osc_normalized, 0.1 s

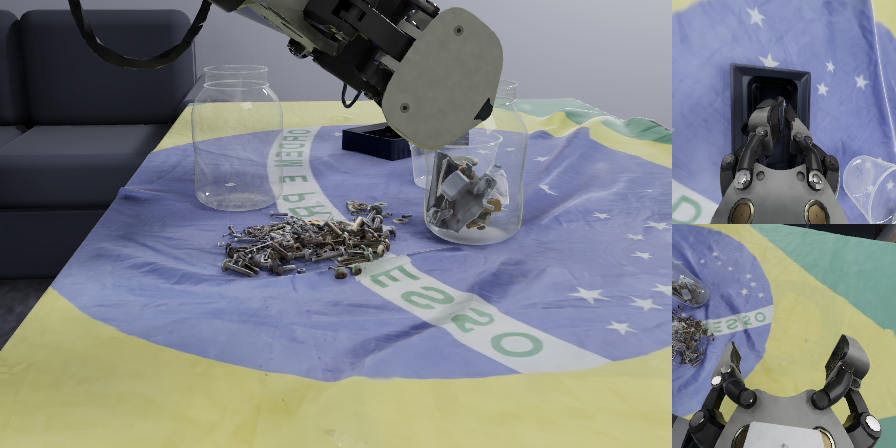R 455 -350 205, 78 20 -59, 24 -97 -2, 121. L 601 494 45, 65 27 -71, 59 -77 25, 2. Camera 371 -774 266, 7 95 -29, 100 -7 0

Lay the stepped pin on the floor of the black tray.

[0.000, 0.000, 0.000, 0.000, 0.000, 0.000, -1.00, 0.012, 0.003, -0.013, 0.000, 0.000, 0.000, 1.00]
